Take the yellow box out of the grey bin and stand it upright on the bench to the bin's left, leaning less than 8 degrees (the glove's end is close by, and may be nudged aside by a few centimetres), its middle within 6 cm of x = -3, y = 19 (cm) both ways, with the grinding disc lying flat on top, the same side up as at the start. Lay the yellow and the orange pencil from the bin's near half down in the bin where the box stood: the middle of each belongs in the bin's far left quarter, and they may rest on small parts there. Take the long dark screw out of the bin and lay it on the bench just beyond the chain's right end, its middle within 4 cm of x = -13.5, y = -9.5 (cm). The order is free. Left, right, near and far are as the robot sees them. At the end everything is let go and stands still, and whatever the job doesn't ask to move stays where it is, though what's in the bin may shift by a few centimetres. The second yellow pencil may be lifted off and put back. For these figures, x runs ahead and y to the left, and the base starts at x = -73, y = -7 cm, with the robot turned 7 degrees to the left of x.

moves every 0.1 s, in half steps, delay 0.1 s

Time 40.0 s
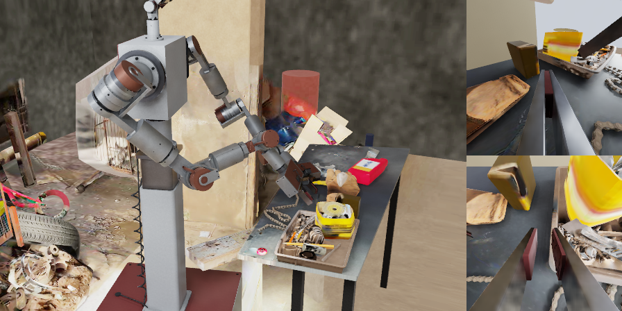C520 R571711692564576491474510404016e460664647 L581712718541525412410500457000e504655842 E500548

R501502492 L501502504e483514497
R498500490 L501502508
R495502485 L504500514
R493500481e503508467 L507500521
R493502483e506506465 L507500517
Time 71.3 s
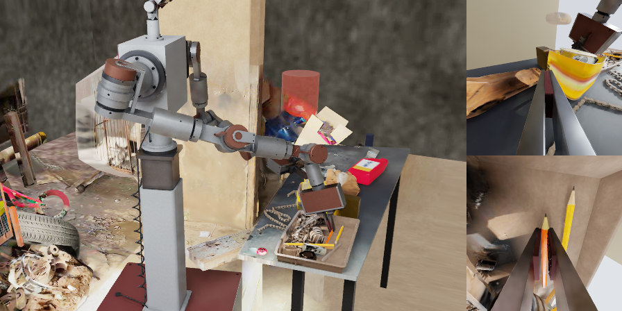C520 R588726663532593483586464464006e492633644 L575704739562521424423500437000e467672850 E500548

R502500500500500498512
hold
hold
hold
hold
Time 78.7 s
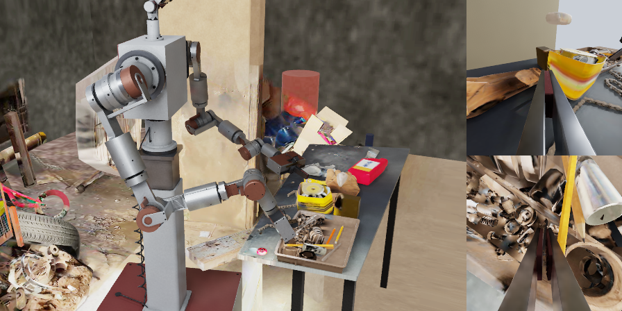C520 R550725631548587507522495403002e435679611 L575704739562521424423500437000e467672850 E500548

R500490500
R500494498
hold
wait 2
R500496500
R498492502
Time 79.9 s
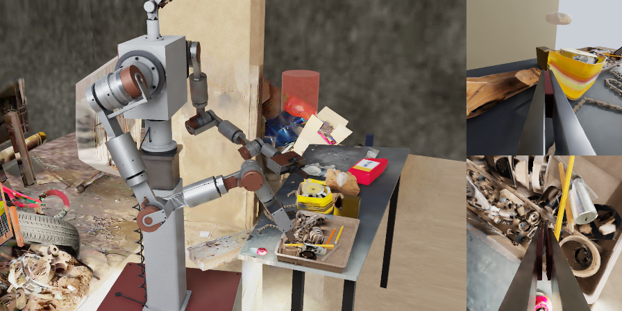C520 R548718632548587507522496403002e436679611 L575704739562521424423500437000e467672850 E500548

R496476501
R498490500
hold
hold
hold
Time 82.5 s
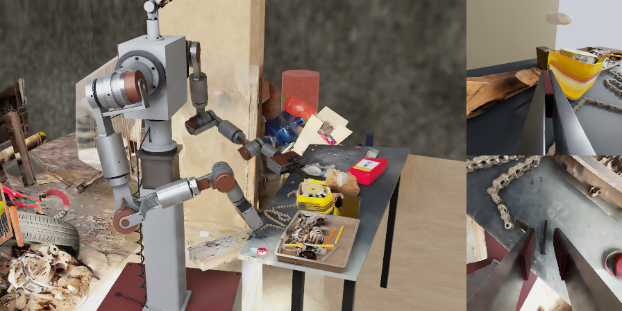C520 R521725653545588516535500406020e413683617 L575704739562521424423500437000e467672850 E500548

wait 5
R498494500
R498486500
R489470496
R482456489
R468446479
R455438473
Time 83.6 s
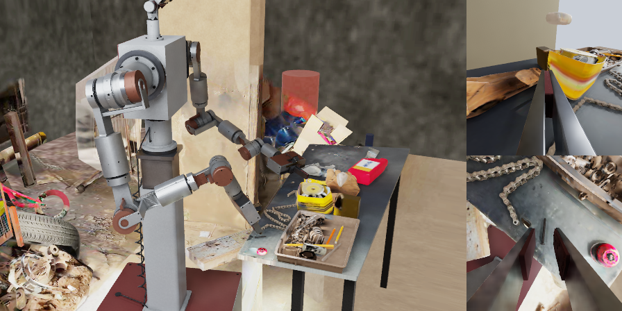C520 R518718652545588516535499406020e413683616 L575704739562521424423500437000e467672850 E500548

R453440469
R452444467
R466460477
R479476485
R489490494
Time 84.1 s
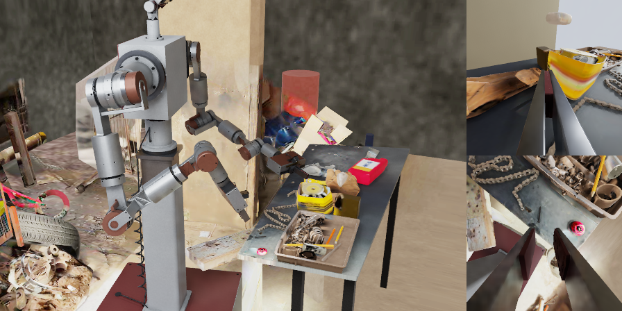C520 R507704645545588516535499406020e409683612 L575704739562521424423500437000e467672850 E500548

hold
hold
hold
hold
hold
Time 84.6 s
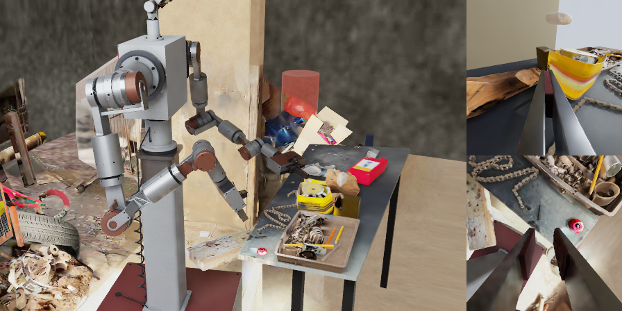C520 R506703644544588516535500406020e409683611 L575704739562521424423500437000e467672850 E500548

hold
hold
hold
hold
hold
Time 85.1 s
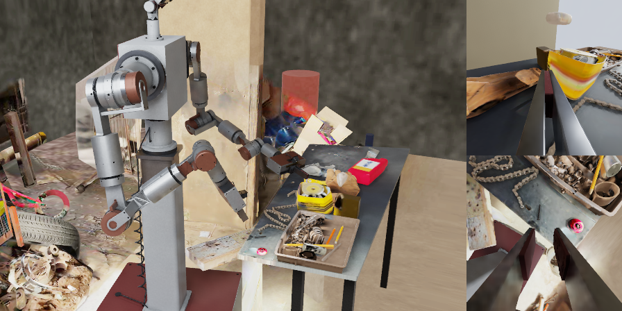C520 R506703644544588516535500406020e409683611 L575704739562521424423500437000e467672850 E500548

hold
hold
hold
hold
hold
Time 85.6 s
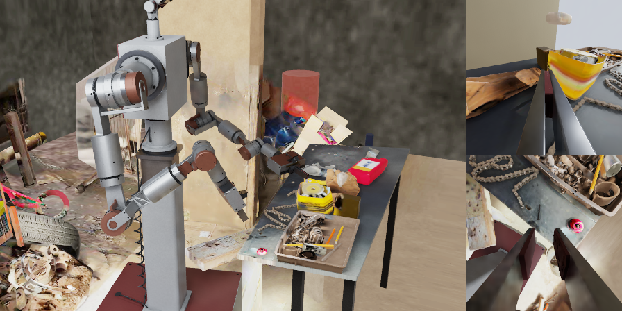C520 R506703644544588516535500406020e409683611 L575704739562521424423500437000e467672850 E500548

done
